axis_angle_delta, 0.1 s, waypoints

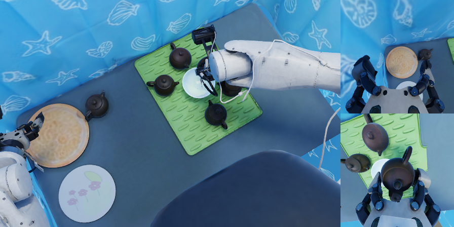R 480 -288 101, 36 -8 -93, -22 -98 0, 87. L 560 293 223, 76 -12 -64, -15 -99 0, 120. Camera 193 21 1029, 23 -13 -97, -49 -87 0

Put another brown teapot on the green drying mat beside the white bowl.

right position: 5.0 -5.8 -5.3; rotation: -0.01 -0.01 -1.00 24.0; gripper: 5.7
left position: 0.0 0.0 0.0; rotation: -0.07 -0.31 -0.95 0.1
